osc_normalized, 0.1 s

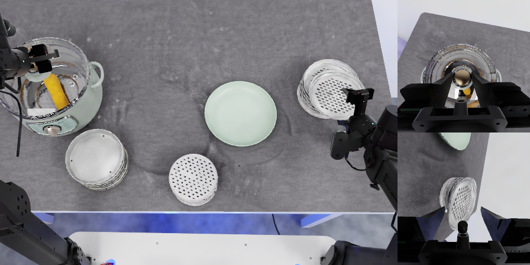R 386 -357 97, 83 16 -53, 52 9 85, 86. L 455 408 200, 56 11 -82, 21 -98 1, 45. Camera -1 -3 884, 37 2 -93, 0 -100 -2

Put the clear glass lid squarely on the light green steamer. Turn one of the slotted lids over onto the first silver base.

[0.000, 0.000, 0.000, 0.000, 0.000, 0.000, -1.00, 0.000, 0.000, 0.000, 0.000, 0.000, 0.000, 0.43]
